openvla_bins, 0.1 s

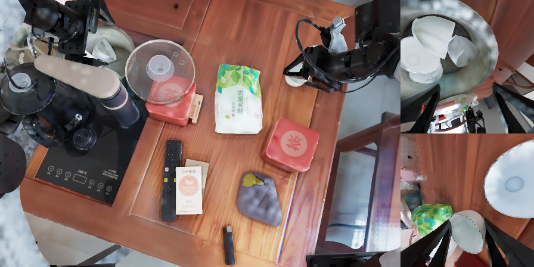R 229 -140 638, -53 -4 85, 81 26 52, 56. L -212 -203 597, 37 2 93, 18 -98 -5, 91. Camera 626, 2 -25 -97

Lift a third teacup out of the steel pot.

128 128 128 128 128 128 133 128 131 129 121 128 126 240
